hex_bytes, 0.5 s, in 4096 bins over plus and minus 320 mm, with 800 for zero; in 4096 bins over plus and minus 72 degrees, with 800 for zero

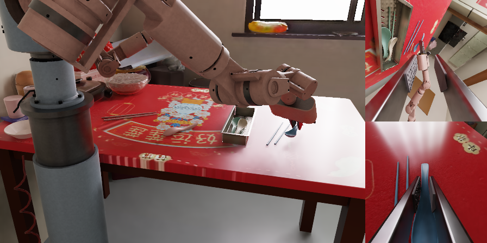R 408 449 1049, 41 71 57, 79 3 -61, 14. L 182 296 1211, 78 40 -49, 58 -76 30, 29. Camera 493, 0 38 92, 100 0 0

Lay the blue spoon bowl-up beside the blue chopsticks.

7B781F84B7EF800801FFF800800800800800800A18
